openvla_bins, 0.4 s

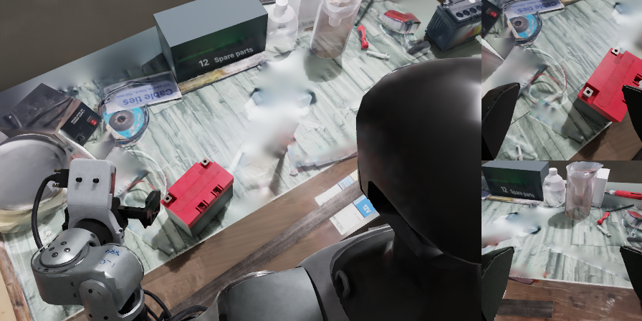R 368 -95 619, -60 -54 59, 78 -54 30, 82. L -162 46 570, 13 -42 90, 99 7 -12, 82. Camera 701, 0 -46 -89

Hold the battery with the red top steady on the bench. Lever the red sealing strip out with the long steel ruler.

105 144 129 126 126 95 238 130 130 131 129 131 136 255
